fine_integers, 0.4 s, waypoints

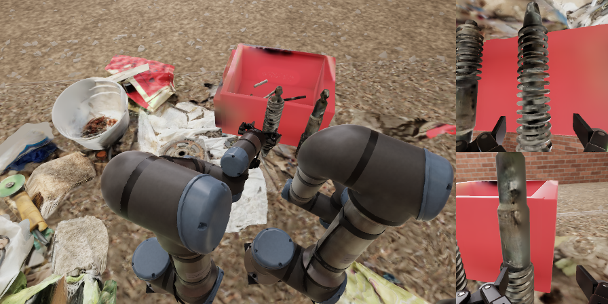R 377 -451 199, 94 -10 -34, -11 -99 -2, 88. L 435 -221 241, 77 -47 -44, 51 86 -3, 87. Camera -169 -43 982, 56 -3 -83, -8 -100 -2
37677,-45086,19897,25311,-1576,17768,8760,43508,-22116,24081,5215,19822,-3621,8680

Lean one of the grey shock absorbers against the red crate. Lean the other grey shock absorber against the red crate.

37673,-45112,19915,25304,-1591,17762,8745,43393,-21857,24190,5222,19848,-3613,8760
